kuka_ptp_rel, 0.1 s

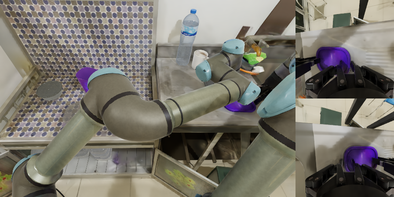R joints 58 -63 78 -96 -79 -40, 629 -475 172, -4 26 -97, -13 96 26, 35. L joints 38 -40 45 -110 -98 -61, 611 -331 172, 4 -26 -96, -13 95 -26, 35. Camera 3 -8 773, 67 9 -73, 15 -99 2

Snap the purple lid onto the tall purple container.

R: PTP_REL {A1 0.13, A2 -0.09, A3 0.13, A4 -0.05, A5 0.02, A6 0.12}
R: GRIP(35.1)
L: PTP_REL {A1 -0.08, A2 0.27, A3 -0.50, A4 0.23, A5 0.03, A6 -0.08}
L: GRIP(35.5)
